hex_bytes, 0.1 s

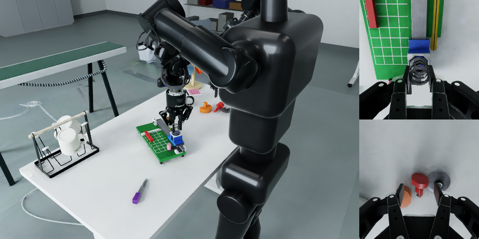R 213 639 1281, -4 100 -5, 82 0 -58, 58. L -16 596 921, 0 100 1, 88 0 47, 30. Camera 704, 0 52 86, 100 0 0

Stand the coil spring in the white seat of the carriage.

800800800800800800555801804820800800800FFF
